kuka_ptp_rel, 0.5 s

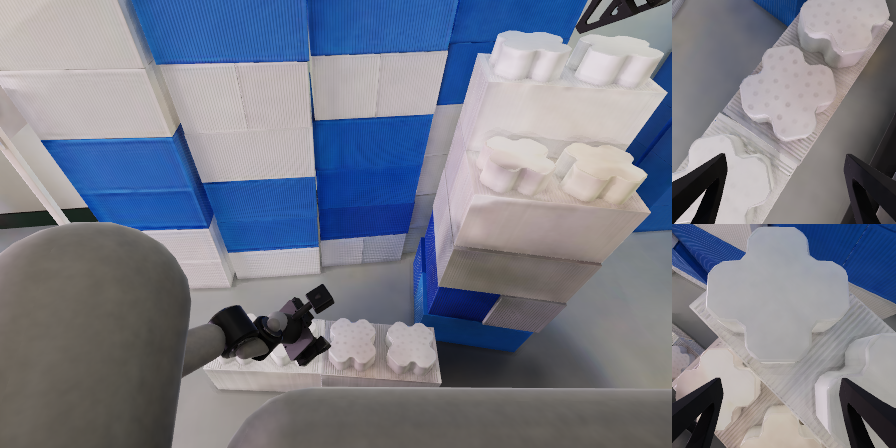R joints -77 24 -2 -36 -28 43 -86, 679 -360 856, 48 33 -81, 58 -82 1, 73. L joints -7 52 -49 -103 16 19 -17, 398 104 325, 31 -54 -79, -86 -52 2, 75. Torso joints 277. Base. Camera 63 62 1013, 70 0 -72, 1 -100 0

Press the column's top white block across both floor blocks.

R: PTP_REL {A1 -0.21, A2 -0.27, A3 0.73, A4 -0.31, A5 -0.63, A6 -0.30, A7 0.11}
R: GRIP(73.6)
L: PTP_REL {A1 -1.61, A2 8.26, A3 2.92, A4 0.33, A5 1.76, A6 -9.81, A7 -9.38}
L: GRIP(76.4)
